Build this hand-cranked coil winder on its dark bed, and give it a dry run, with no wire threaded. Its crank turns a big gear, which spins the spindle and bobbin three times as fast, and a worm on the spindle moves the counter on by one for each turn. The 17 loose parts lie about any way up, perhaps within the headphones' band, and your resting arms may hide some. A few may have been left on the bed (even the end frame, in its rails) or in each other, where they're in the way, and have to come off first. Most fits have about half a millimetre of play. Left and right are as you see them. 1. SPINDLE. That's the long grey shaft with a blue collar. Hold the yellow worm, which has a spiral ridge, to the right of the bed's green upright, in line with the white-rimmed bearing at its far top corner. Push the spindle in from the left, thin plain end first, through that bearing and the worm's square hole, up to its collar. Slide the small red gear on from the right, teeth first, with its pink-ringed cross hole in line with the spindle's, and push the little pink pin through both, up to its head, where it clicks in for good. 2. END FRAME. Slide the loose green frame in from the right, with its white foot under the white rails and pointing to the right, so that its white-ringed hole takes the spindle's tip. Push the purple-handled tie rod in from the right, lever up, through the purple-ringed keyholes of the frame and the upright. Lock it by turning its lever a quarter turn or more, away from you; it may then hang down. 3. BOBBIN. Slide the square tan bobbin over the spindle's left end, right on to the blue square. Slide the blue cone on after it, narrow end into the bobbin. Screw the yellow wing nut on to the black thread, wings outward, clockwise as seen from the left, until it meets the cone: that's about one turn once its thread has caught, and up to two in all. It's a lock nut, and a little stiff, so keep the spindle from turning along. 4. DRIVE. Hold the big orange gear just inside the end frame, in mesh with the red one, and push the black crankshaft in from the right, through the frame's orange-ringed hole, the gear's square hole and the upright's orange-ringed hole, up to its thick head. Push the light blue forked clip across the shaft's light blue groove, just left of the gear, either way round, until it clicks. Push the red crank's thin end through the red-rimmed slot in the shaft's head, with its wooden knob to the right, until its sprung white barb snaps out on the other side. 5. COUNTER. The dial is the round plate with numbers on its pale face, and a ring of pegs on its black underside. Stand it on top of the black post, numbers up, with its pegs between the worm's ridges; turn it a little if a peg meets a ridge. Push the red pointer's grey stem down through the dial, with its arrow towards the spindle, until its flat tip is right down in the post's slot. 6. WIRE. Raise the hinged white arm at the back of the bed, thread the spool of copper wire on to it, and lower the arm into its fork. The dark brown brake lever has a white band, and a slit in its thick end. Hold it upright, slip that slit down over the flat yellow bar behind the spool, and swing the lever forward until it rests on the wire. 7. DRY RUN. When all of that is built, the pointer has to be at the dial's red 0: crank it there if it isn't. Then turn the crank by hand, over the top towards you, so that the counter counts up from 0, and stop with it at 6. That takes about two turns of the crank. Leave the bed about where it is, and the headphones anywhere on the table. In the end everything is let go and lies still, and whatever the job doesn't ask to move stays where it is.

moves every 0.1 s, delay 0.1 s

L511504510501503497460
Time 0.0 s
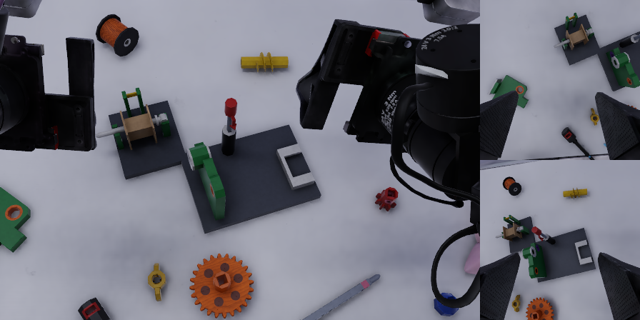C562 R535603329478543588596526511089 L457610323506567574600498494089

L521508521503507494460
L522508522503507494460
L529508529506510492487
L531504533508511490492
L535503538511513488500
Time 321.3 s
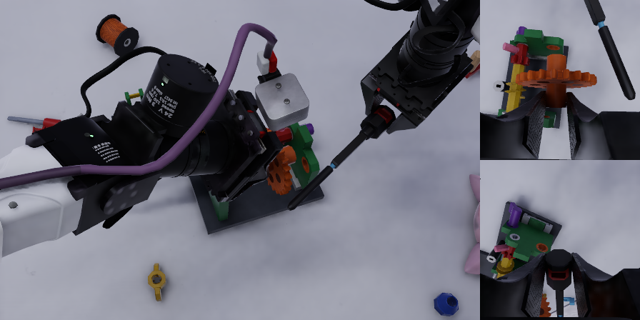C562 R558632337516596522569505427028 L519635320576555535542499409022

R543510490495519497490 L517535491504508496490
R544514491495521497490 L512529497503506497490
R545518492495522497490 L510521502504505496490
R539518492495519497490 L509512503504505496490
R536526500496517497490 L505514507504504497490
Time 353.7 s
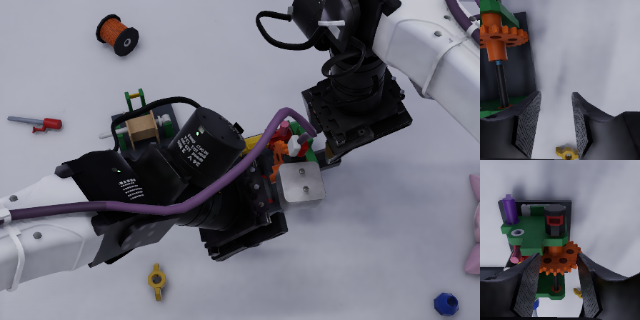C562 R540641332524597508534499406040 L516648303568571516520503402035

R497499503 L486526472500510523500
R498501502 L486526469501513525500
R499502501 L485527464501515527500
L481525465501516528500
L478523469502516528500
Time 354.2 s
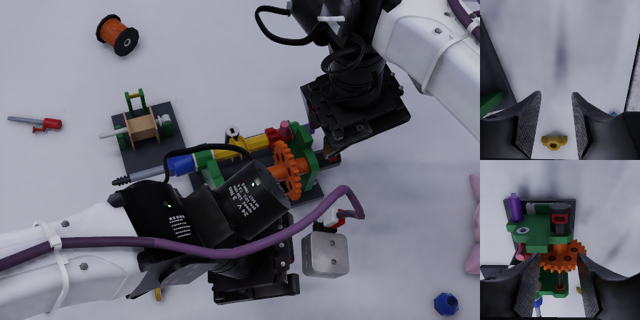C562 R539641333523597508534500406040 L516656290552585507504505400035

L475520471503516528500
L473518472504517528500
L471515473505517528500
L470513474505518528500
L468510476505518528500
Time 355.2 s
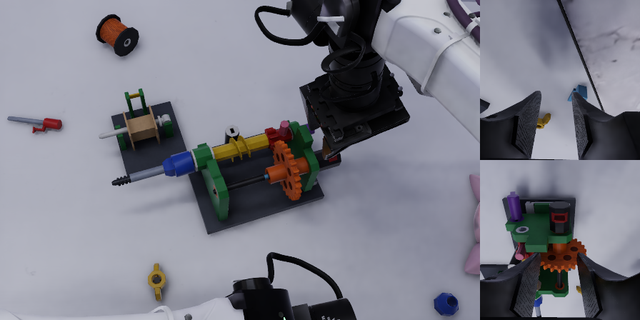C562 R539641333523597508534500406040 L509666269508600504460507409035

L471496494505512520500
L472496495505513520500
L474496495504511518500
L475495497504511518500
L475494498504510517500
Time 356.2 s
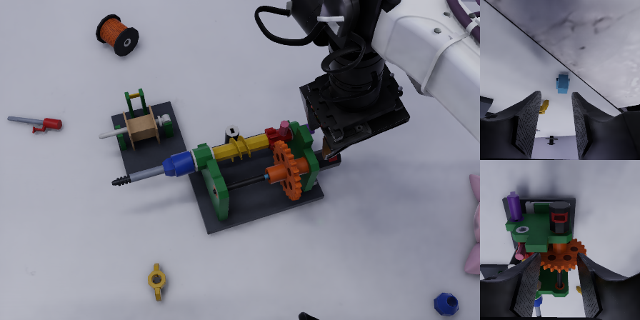C562 R539641333523597508534500406040 L504667263488598513440503420035

L481493505502503511500
L481493504502503510500
L482494504502503510500
L482494504501503510500
L485495502501502508500
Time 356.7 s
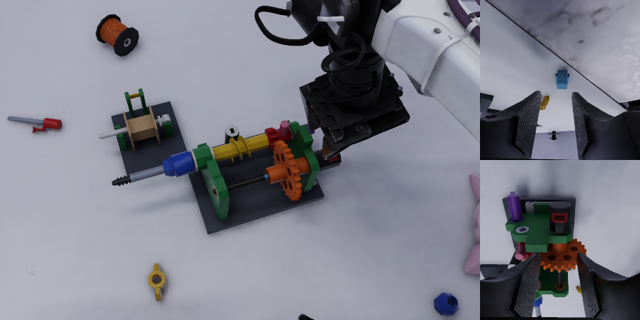C562 R539641333523597508534500406040 L503666263485598515439503421035

L488496501500501506500
L491498500500500504500
L495499500
L498500500
hold
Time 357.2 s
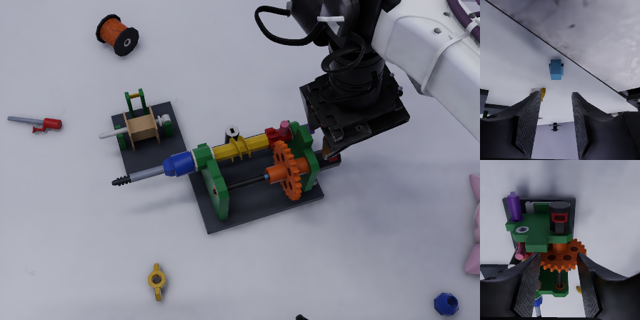C562 R539641333523597508534500406040 L499665264479597515437499422035

hold
hold
L499509502500500499495
L497515504500500499495
L497517504
L496519504501500498500
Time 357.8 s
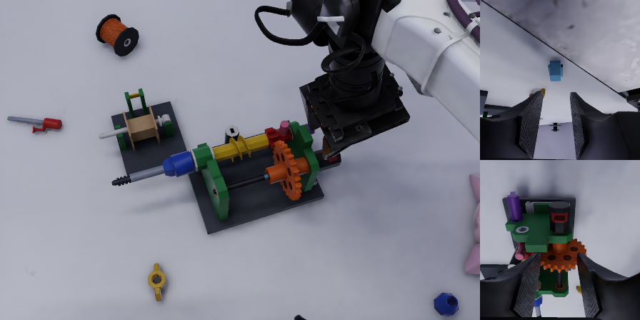C562 R539641333523597508534500406040 L499666264479597515437499422031

L498518505
L498518506
L499516506
L500515506
L499515505
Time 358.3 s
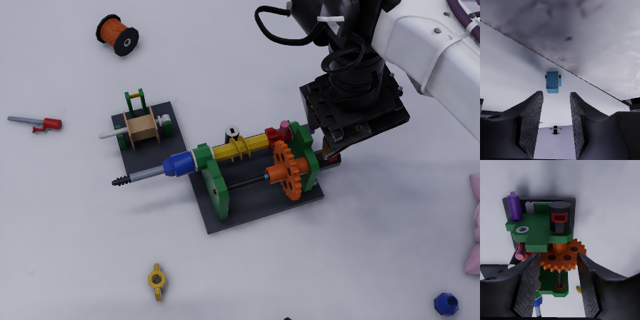C562 R539641333523597508534500406040 L498670264480597516437499423031

L499515505
L498514505
L499511504
L498509504
L499507503
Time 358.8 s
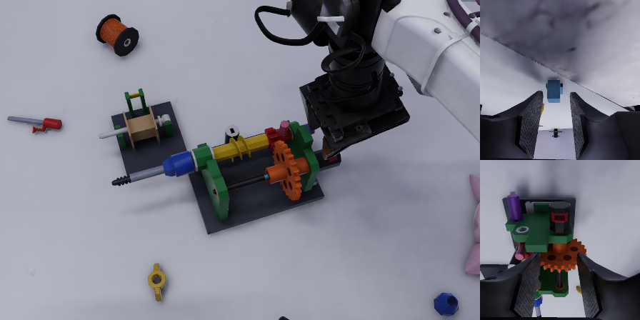C562 R539641333523597508534500406040 L497673265480597516437500423031

L498506503
L498506503
L498506503
L498505503
L499503502
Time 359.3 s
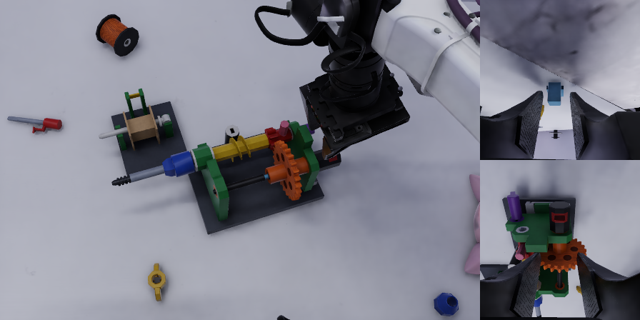C562 R539641333523597508534500406040 L497674265481597516437500422031

hold
hold
hold
hold
hold
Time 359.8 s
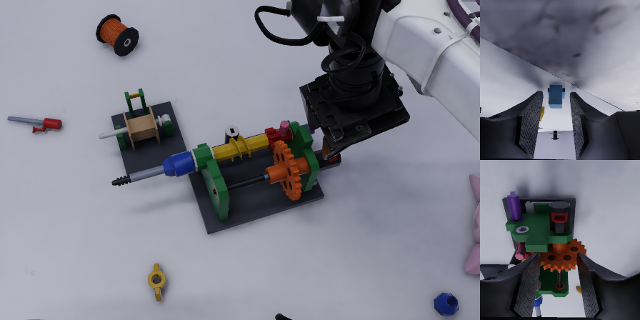C562 R539641333523597508534500406040 L497675266481597516437501422031

L499500499500500500469
L499500499500500500469
L499500499500500500481
L500499499500500500487
L500499499500500500487
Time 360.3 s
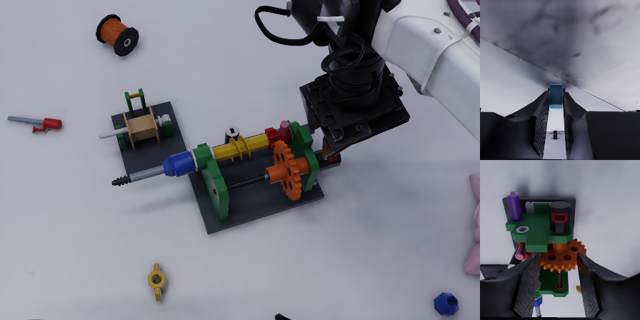C562 R539641333523597508534500406040 L497675266481597516437501422014

L500500500500500500487
L500499499
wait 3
L499485500
L499470500
L491465500498494493490
L487461500497489486490
L487468502495483479490
L488480502493480478490
L501493504492479477490
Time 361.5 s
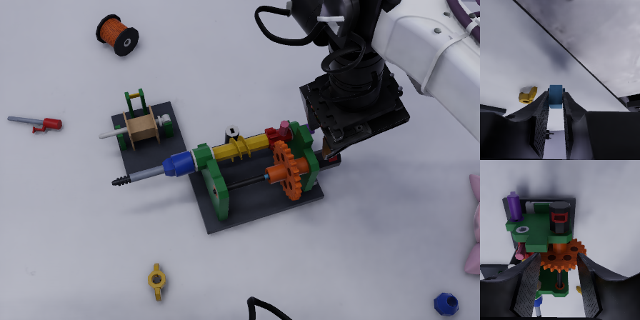C562 R539641333523597508534500406040 L491665267488598514443505418014

L512501504492480476490
L523501507492480474490
L529498509492480471490
L534494513493480470490
L537492515493481469490
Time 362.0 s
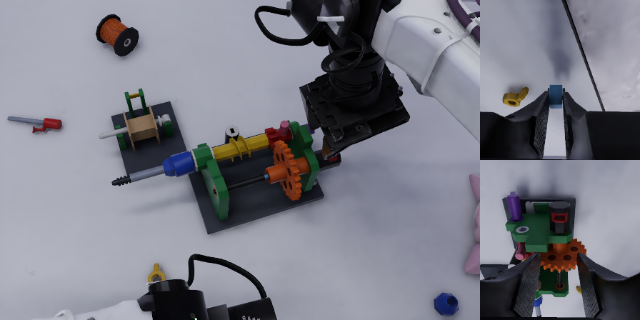C562 R539641333523597508534500406040 L490667271507600506466508406014

L539488519494482468490
L540486521494483468490
L540482525495484467490
L541478527496484466490
L541473530497485465490
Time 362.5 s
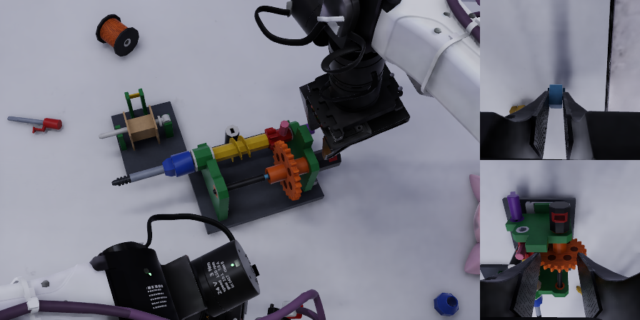C562 R539641333523597508534500406040 L497667278533594505491508401014

L540469533498486464490
L539464536499487464490
L537460539500488463490
L534457538502489464490
L532455538503491465490
